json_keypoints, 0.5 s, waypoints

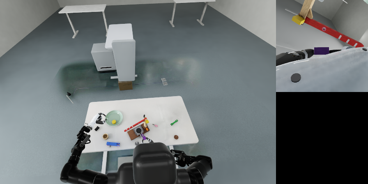R 316 -21 177, 94 30 17, -18 84 -51, 22, tips -26 117 185, -32 165 206, -38 125 157, -59 130 148, -79 136 140. L 501 326 255, 29 -86 -42, 96 27 11, 27, tips 10 117 196, 12 178 203, 23 127 151, 45 133 146, 66 138 140. Camera -45 34 1238, 65 -2 -76, -5 -100 -2
{"right": {"points": [204.0, -57.3, 156.5, 320.1, -38.4, 188.0, 312.6, -3.0, 166.4], "thumb": [-26.4, 117.0, 185.4], "index": [-32.3, 164.9, 205.7], "middle": [-38.2, 124.8, 157.0], "ring": [-58.6, 130.3, 148.2], "little": [-78.9, 136.4, 140.3]}, "left": {"points": [466.1, 429.4, 304.4, 523.1, 332.1, 257.1, 478.0, 319.6, 252.0], "thumb": [9.7, 116.8, 196.4], "index": [11.7, 177.7, 203.1], "middle": [22.9, 127.2, 150.8], "ring": [44.6, 132.9, 145.6], "little": [65.9, 137.6, 140.2]}}

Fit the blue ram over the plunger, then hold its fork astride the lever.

{"right": {"points": [170.8, -71.7, 137.4, 283.4, -39.0, 109.8, 275.3, -21.3, 105.1], "thumb": [-26.4, 116.8, 185.5], "index": [-32.3, 165.0, 205.7]}, "left": {"points": [466.2, 429.3, 304.4, 525.6, 332.7, 257.3, 475.6, 318.8, 251.6], "thumb": [9.7, 117.4, 196.3], "index": [11.8, 177.0, 203.1]}}
